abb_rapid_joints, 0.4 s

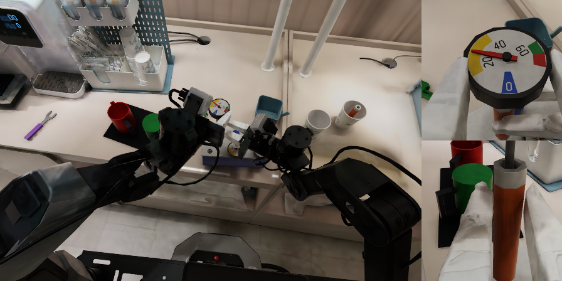R joints 32 129 -52 -77 33 -5, 401 37 206, 42 91 -2, 91 -42 2, 18. L joints -41 103 -58 -30 13 -6, 395 46 277, 84 -43 -32, -44 -90 6, 50. Camera 69 30 762, 45 4 -89, 10 -100 0
T_ROB_R: MoveAbsJ [32.4,129.4,-52.4,-77.2,32.7,-5.0], vmax, fine, tool0;
T_ROB_R: g_MoveTo 17.6;
T_ROB_L: MoveAbsJ [-40.7,102.8,-57.8,-30.3,13.3,-6.4], vmax, fine, tool0;
T_ROB_L: g_MoveTo 49.7;

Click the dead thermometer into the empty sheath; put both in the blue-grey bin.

T_ROB_R: MoveAbsJ [32.6,129.0,-52.3,-77.4,32.2,-5.0], vmax, fine, tool0;
T_ROB_R: g_MoveTo 0.0;
T_ROB_L: MoveAbsJ [-40.9,103.9,-55.5,-33.6,13.4,-6.5], vmax, fine, tool0;
T_ROB_L: g_MoveTo 8.2;
